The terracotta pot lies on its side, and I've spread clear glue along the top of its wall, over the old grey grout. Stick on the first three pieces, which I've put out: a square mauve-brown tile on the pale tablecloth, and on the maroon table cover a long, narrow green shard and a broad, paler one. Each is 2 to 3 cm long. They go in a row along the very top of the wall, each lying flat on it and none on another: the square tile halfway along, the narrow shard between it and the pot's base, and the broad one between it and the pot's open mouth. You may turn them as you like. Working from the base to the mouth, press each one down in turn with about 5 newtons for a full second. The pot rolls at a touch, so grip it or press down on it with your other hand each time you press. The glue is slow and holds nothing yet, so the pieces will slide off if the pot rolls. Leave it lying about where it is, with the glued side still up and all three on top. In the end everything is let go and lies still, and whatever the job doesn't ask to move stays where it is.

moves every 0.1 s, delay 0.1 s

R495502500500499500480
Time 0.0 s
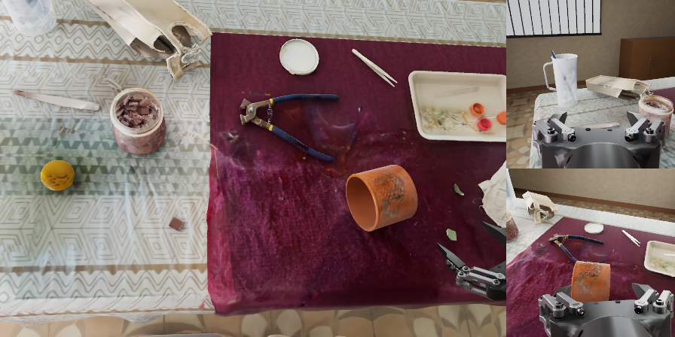C568 R610672291467557576591497541090e613645150 L417671311525527593597499475090e408680155

R489504501500498500480
R475509501499495499486e506479499
R464513502498493498500e509472500
R448520501496490498500
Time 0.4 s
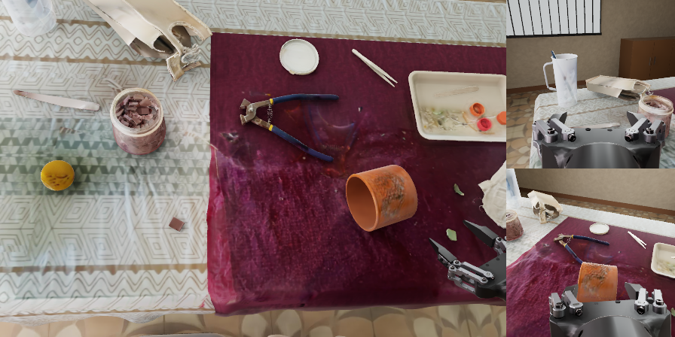C568 R606673292466556575590496544071e613642149 L417671311525527593597499475090e408680155

R438522502497488498500
R433524502497487498500e521479520
R433523502497488498500e526475528
R433525499495488498500
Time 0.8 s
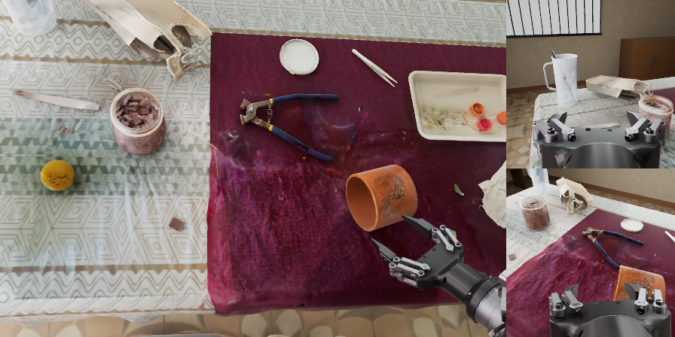C568 R584681294458560568582495556071e620635154 L417671311525527593597499475090e408680155

R433524499496487499500
R434523500497487499500
R434523500497487498500e531482570
R434523500496487498500e527479584
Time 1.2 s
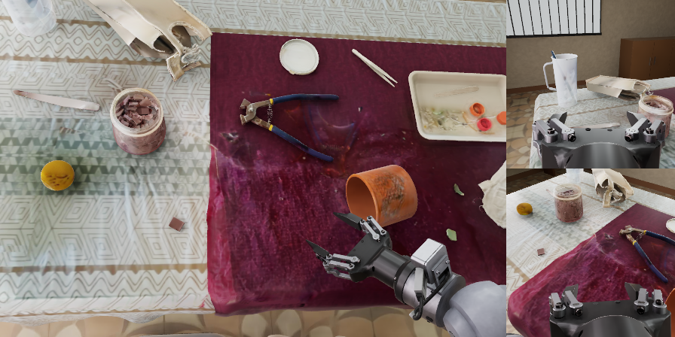C568 R554692296448565555570496571071e633629177 L417671311525527593597499475090e408680155

R435525498496487498500
R437525499496487498500
R438526500496488497500
R443527502497489497500
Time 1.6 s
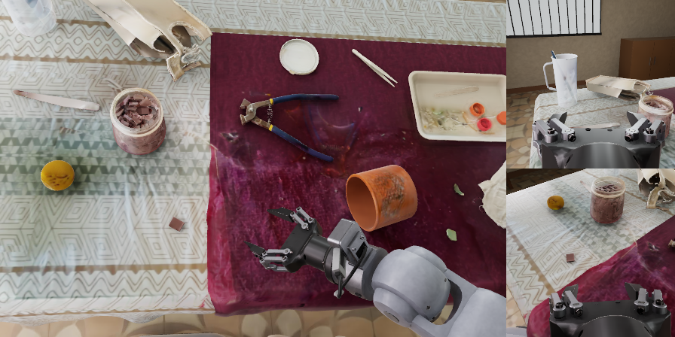C568 R528701298442569543557498582071e640622215 L417671311525527593597499475090e408680155

R446527502497488498500
R459525504497491498500
R468520506498493498500
R480514505499496499500
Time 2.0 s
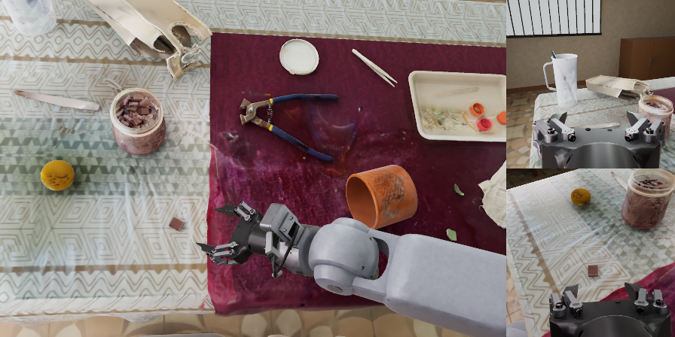C568 R507711299438572531544500590071e632619248 L417671311525527593597499475090e408680155

R488510504500498499500
R496506502
R498501501
Re498496502
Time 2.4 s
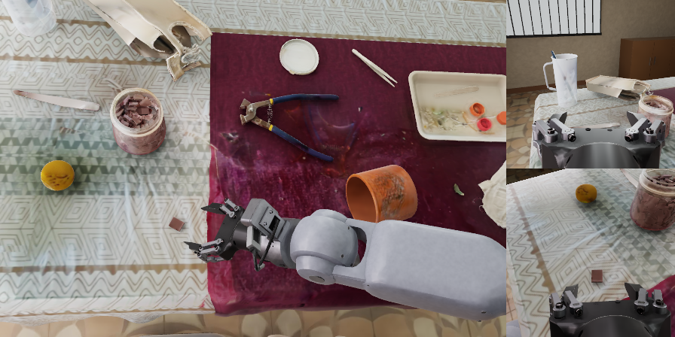C568 R503715300438573528541500591071e627620257 L417671311525527593597499475090e408680155

hold
hold
hold
hold
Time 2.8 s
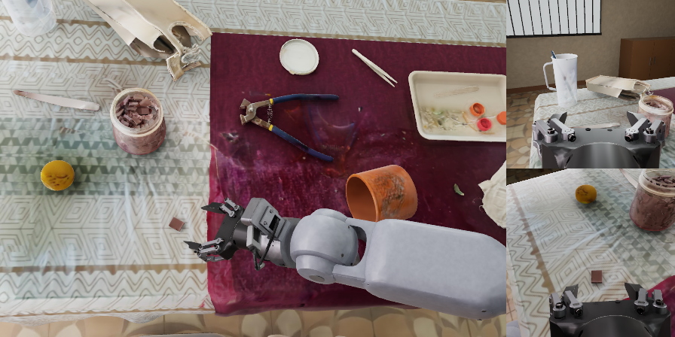C568 R503714300438573528542500591071e627619257 L417671311525527593597499475090e408680155

R499501500500501500464
R497502500500501500464
R492503500499503501475
R490504502499505501492
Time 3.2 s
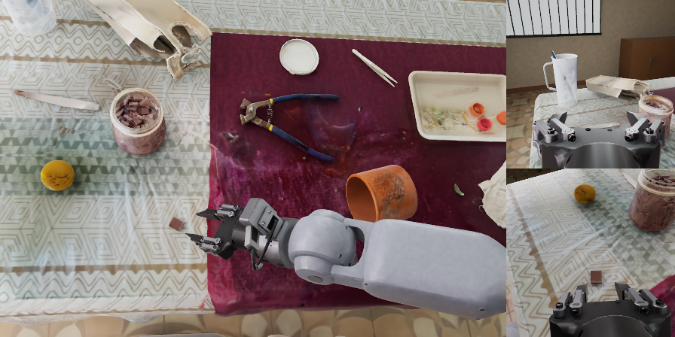C568 R502715301439573530543500590039e626619258 L417671311525527593597499475090e408680155

R486507502500505500500
R483509502500505500500
R485509501
R490509501500502500500
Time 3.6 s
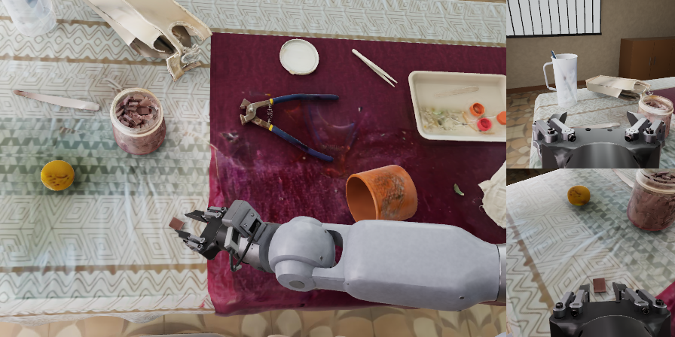C568 R497718302441573533549500587035e622622265 L417671311525527593597499475090e408680155

R496507502e491497511
R498505500e493494508
R501503501
hold
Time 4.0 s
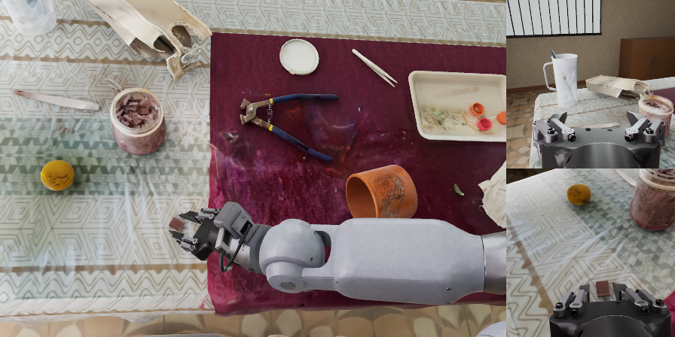C568 R495720302441573534550500586035e618622269 L417671311525527593597499475090e408680155

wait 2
R500501500
R500501500
R501502500
R501502501
R500503501
R500503500e496496504
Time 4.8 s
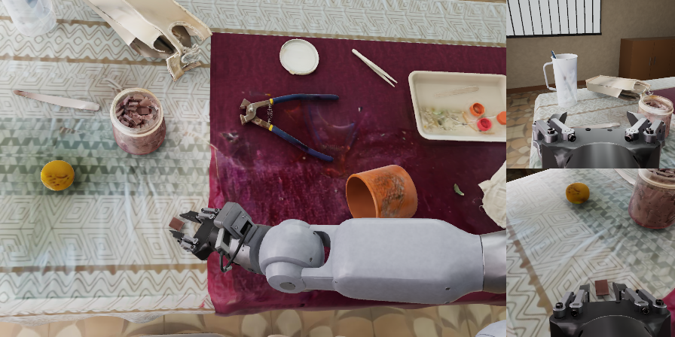C568 R495721302441573535551500586035e618622269 L417671311525527593597499475090e408680155

R500503499e496495504
R501502500
R501503500
R500503501
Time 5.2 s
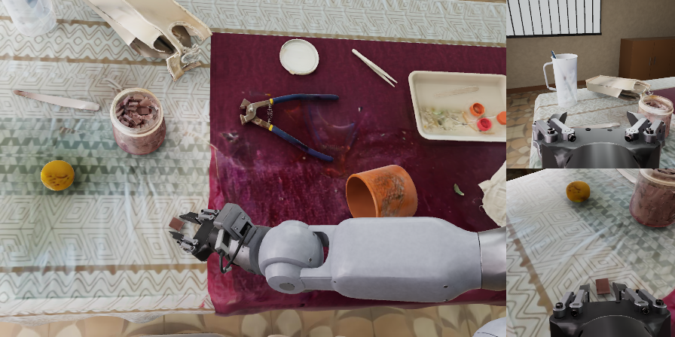C568 R495722302441573534551500586035e617621270 L417671311525527593597499475090e408680155

R500503500
R500500500
hold
hold
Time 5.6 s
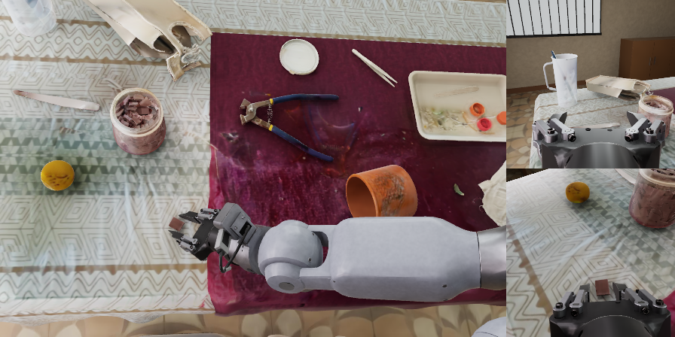C568 R494722302441573535551500586035e617621270 L417671311525527593597499475090e408680155

hold
R500501500500500500481
R500500500500500500481
R500500500500500500487
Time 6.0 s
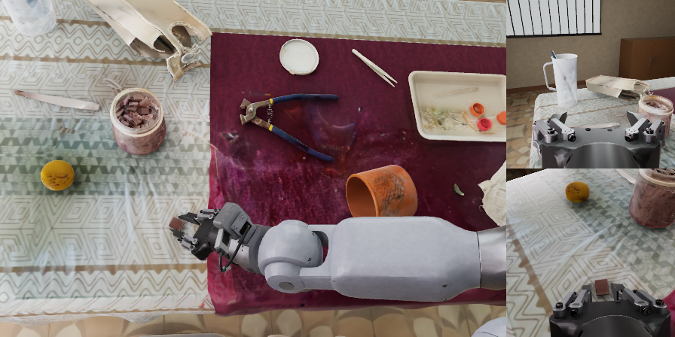C568 R495722302441573535551500586025e617621270 L417671311525527593597499475090e408680155

R500500500500500500495
R500500500500500500495
R500500500500500500495
R500500500500500500505
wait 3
R500496500501500501500 L505501501499502500460
R500491500 L510502501498503500460
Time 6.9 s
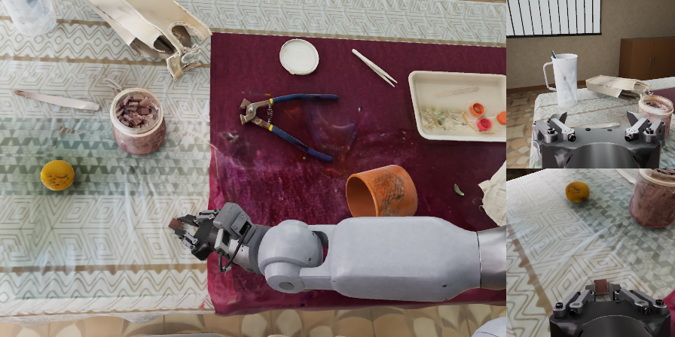C568 R494722302441573535551500586020e618621269 L417672311525527593597499474085e407680156

R507481502503504506500 L522505502497507500460e472481502
R513473504506507510500 L533507503496511500466e461473506
R529472503505510508500 L547513504492515501478
R538472503503511506500 L555515505491517501489
